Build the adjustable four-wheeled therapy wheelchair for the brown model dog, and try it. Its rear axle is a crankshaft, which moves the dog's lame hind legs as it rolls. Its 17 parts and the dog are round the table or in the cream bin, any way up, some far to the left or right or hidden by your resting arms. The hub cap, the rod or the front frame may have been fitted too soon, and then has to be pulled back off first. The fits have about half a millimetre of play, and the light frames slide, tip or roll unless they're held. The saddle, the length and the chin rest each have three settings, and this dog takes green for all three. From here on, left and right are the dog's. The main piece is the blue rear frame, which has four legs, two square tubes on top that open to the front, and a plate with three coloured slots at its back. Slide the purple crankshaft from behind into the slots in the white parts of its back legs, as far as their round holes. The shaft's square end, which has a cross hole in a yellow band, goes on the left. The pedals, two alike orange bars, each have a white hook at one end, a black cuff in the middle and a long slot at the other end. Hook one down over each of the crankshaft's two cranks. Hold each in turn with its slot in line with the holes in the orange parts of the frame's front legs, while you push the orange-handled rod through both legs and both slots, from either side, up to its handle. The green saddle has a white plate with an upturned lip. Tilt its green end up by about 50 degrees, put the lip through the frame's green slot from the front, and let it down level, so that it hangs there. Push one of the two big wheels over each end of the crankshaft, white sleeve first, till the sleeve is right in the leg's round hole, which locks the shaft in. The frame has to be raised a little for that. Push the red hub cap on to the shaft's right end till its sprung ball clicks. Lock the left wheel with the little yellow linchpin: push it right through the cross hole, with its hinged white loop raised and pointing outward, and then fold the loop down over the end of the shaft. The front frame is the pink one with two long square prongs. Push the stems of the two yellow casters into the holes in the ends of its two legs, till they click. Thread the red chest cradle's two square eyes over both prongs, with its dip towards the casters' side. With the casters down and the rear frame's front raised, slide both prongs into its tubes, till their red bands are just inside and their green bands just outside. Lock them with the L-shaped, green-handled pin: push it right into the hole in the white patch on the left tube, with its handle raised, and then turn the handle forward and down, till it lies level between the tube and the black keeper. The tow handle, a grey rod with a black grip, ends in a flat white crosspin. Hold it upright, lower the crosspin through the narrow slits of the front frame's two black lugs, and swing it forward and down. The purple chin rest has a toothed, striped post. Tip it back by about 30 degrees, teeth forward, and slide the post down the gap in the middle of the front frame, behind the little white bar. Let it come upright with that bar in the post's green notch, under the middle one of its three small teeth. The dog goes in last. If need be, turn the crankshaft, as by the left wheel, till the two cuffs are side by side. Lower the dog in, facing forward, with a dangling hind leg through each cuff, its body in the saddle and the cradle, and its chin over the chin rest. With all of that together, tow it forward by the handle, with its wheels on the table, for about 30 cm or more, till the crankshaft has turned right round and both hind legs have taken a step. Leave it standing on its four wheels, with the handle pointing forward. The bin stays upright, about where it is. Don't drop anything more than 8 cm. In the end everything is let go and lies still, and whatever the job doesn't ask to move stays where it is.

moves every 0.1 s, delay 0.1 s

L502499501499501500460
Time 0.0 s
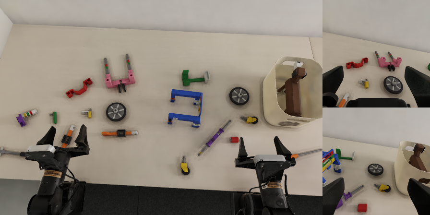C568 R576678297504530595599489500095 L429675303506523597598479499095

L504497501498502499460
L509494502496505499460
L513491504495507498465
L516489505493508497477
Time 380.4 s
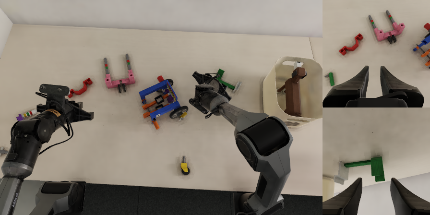C568 R556704362539570560419496558041 L433671321512578561599497485017

R501506504498492495500
R503508504499496497500
R504508502
R505506501
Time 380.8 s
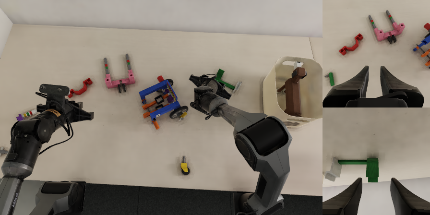C568 R555705364537569562414499551041 L433671321512578561599497485017

R505504500
R505504500
R504504499
R504504499
R504503499
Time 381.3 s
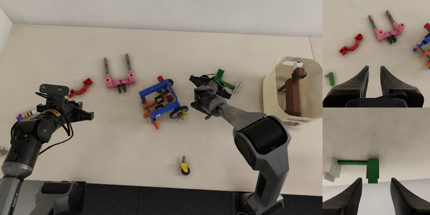C568 R555705364537569562414500551041 L433671321512578561599497485017

R503502500
hold
hold
hold
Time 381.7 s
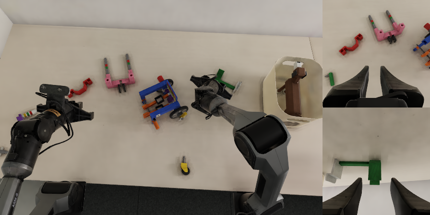C568 R556706364538569561414501552041 L433671321512578561599497485017

hold
R502502503
R505505507
R507508510
R508509513
R506508515
R504508515
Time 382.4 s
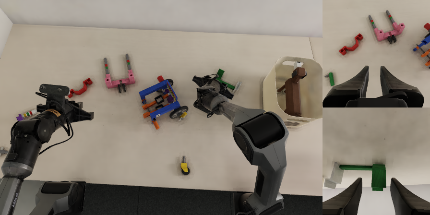C568 R559710366538570560414502552041 L433671321512578561599497485017

R502505513
R501503511
R499500508
R498498506
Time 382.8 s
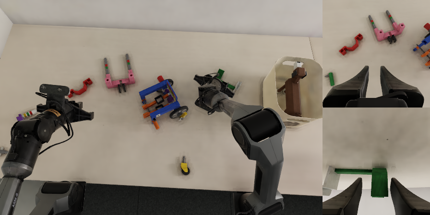C568 R561713368538570560414502552041 L433671321512578561599497485017

R498497505
R498496504
R498496504
R498497503
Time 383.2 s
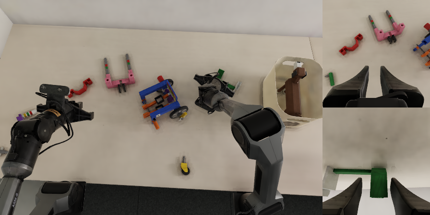C568 R560713369538570561414501552041 L433671321512578561599497485017

R499498502
hold
hold
R500500500500501500460
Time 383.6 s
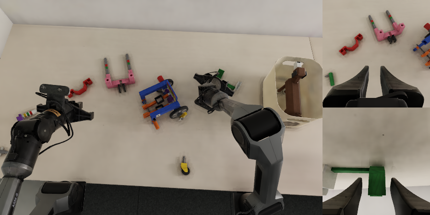C568 R560712369537570561414501552041 L433671321512578561599497485017

R500500500500501500460
R500500500500501500473
R500501499500501500477
R500500499500501500477
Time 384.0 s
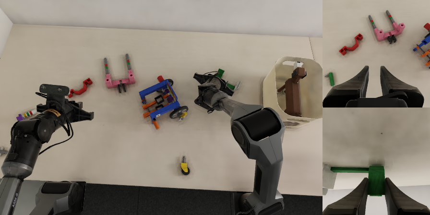C568 R560712370537569562414500552023 L433671321512578561599497485017

R500500499500501500477
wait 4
R501498500 L506504503497503499500
R501496500 L513507506495507498500
R500487500 L527514512490515496500
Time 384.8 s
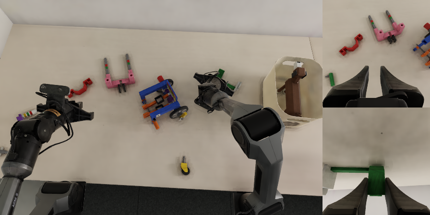C568 R560712370538570561415500553023 L434671322513579560598497483017

R499479500 L540522516486522493500
R497465498502499500490 L550525518485526490500
R496453497504498500490 L555526519486528488500
R487443494507495503490 L557524521489528485500
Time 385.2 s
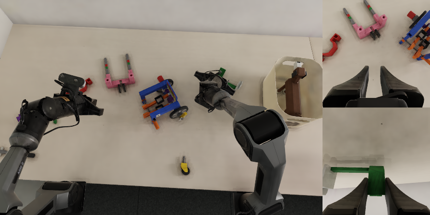C568 R560705369538569561416499554023 L446679328533585541590485460017

R480438490509492506490 L557523523492528483500
R462446489510485515490 L557522524495526481500
R447455490510479522490 L556521525498525480500
R434463489509474528490 L550518523500520481500
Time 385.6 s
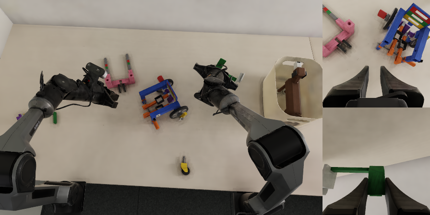C568 R551686367523566572412483544023 L463687337557579522571467438017

R428464486509471530490 L543516521502517482500
R430462479509471529490 L532511516502512486500
R433460475509472529490 L524508511502508489500
R437457469508473528490 L515503505501505493500
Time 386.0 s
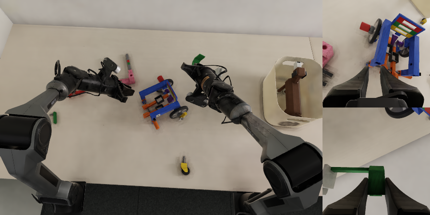C568 R529676363481559578414452516023 L473692344570570515556459428017

R440455464507472528490 L509501501500503495500
R444454457506472527490 L506500499499502497500
R447455452505471527490 L505500498498501497500
R450460446504470526490 L504500498
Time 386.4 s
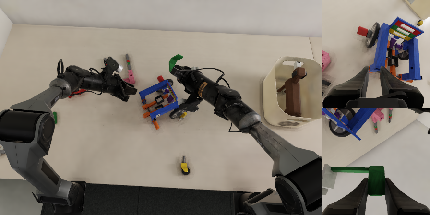C568 R510662352445543571431428490023 L474692345572568514553459426017

R452465442502469525490 L504500498
R458491451498472520490 L504500498
R462514460495475514490 L502500499
R472539477492483505490
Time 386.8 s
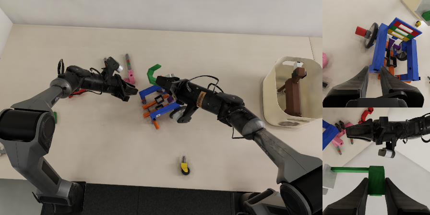C568 R495658338419528551454415475023 L475692344573567513552457427017

R479555489491489499490
R488555495492494496490
R493549496493495495490
R501526498496496498490
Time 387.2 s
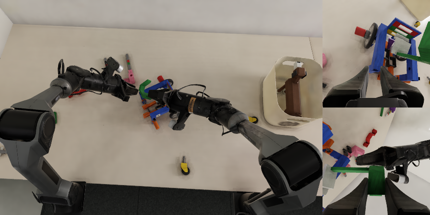C568 R491677336417538541452415480023 L475692344574566513552456427017

R508505500499496500490
R509493500500496502490
R508490500500497503490
R503489499501498503490
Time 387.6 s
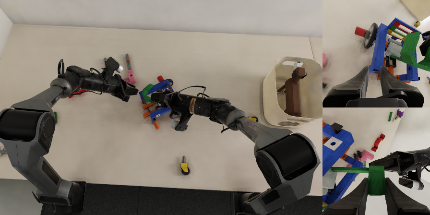C568 R493681337417541538450415482023 L475692344574566513552456427017

R499489498502498503490
R498489497502498503490
R498489497502498503490
R498489497502498503490
R498489497502498503490
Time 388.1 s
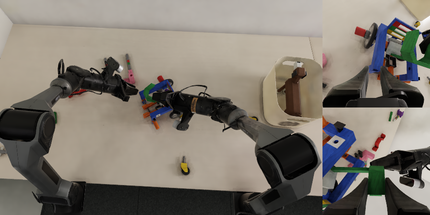C568 R494681337417541538450415482023 L475692344574566513552456426017

R498491498501498503490
R499494498
R500497499
hold
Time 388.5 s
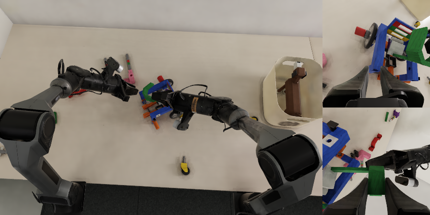C568 R493678336415538537453414480023 L475692344574566513552456426017

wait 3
R503498501501500500490
R505496502501501500490
R507496502502502500490
R507496502
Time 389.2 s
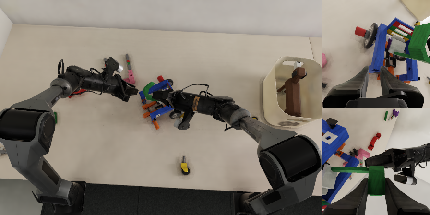C568 R494677337416537539453414479023 L475692344574566513552456426017

R505499500
R504502499
R502504498
R502504498
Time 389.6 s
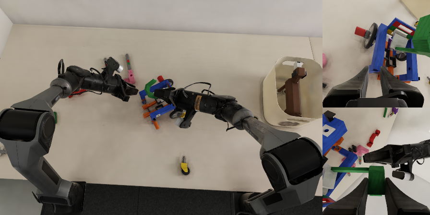C568 R496675338416536540453414479023 L475692344574566513552456426017

R501505498
R501505498
R501504498
R501503499
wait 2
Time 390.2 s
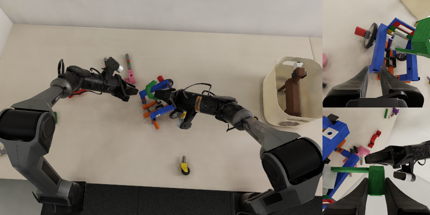C568 R496676337416537540453415479023 L475692344574566513552456426017

hold
hold
R501501500
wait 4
R500500500499500501490
R501500501
R501499501
R502500501
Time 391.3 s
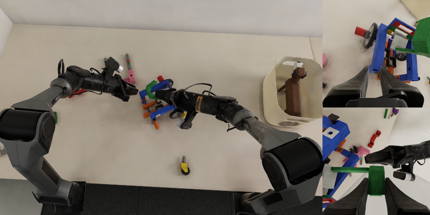C568 R496676337416536540453414479023 L475692344574566513552456426017

R502500501
R502499501
R502499501
R502498501
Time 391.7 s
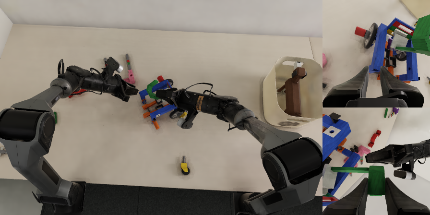C568 R497676338416537540453414480023 L475692344574566513552456426017

R501498501
R501498501
R501498502
R501498502
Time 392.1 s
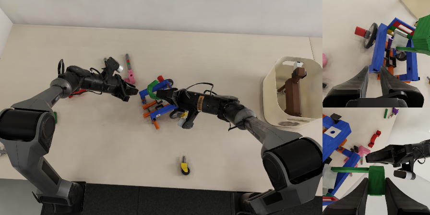C568 R497676337416537539453414480023 L475692344574566513552456426017

R501498502
R500498501
R500498501
R500498501
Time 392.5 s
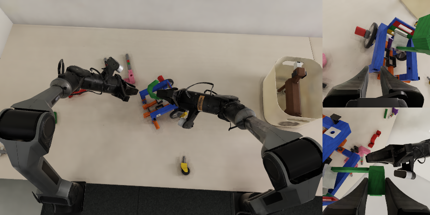C568 R497676338416537539453414480023 L475692344574566513552456426017

hold
hold
R501499502
R502498502501501499490
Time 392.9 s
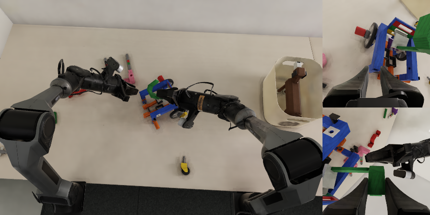C568 R497675338415537539454414480023 L475692344574566513552456426017

R503498502
R504498502
R504499502
R503499502
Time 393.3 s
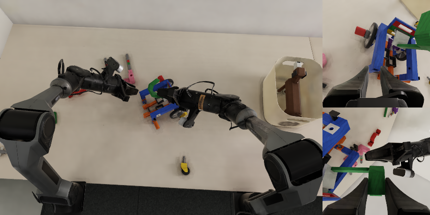C568 R498675338416537540453414480023 L475692344574566513552456426017

R502500502
hold
hold
hold
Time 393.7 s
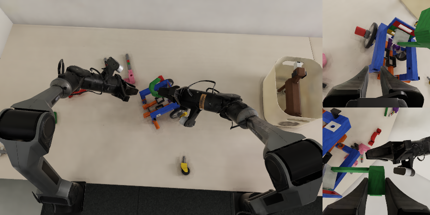C568 R499674339416537540452414480024 L475692344574566513552456426017

hold
R498502499502500497490
R496504498503500493490
R496505498504500492490
R494506497505500491490
R494506497505500490490
R493507497506500489490
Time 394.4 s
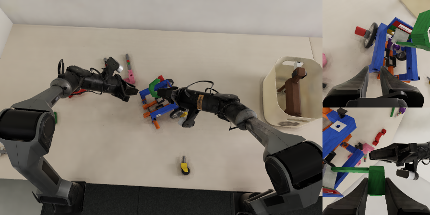C568 R498676338420543542445420477024 L475692344574566513552456426017

R493507497506500488490
R493507497506500488490
R494507497506499488490
R495508497506499488490
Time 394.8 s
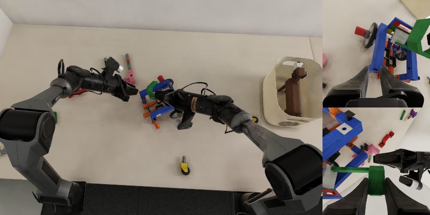C568 R496678338426550545435429472024 L475692344574566513552456426017

R495508497506500488490
R495508498506500488490
R495509498506501488490
R496509498506500488490
